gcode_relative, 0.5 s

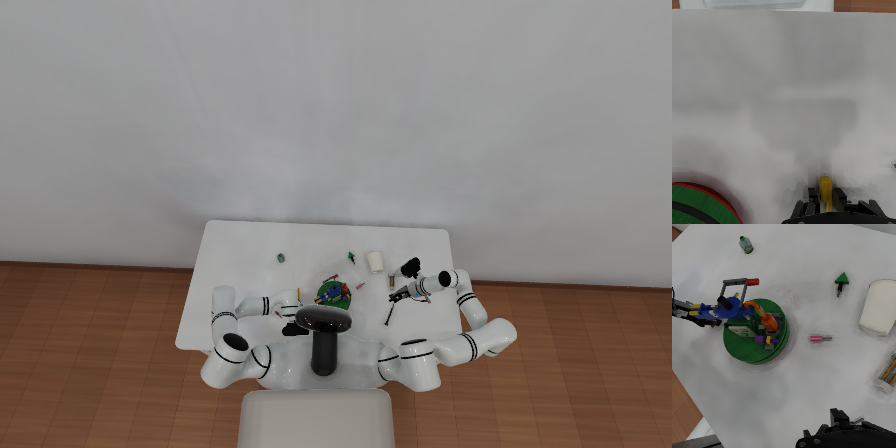R 300 -251 151, 11 44 -89, 68 -69 -26, 0. L 283 124 13, 24 0 -97, -1 100 0, 21. Camera -149 -22 1473, 50 0 -86, 1 -100 1

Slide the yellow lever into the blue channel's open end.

T1 G91 G1 X2.3 Y8.8 Z4.3 A2.5 B0.6 C-1.9 S19.0
T2 G91 G1 X-1.1 Y0.6 Z13.2 A0.0 B-0.1 C0.0 S0.0
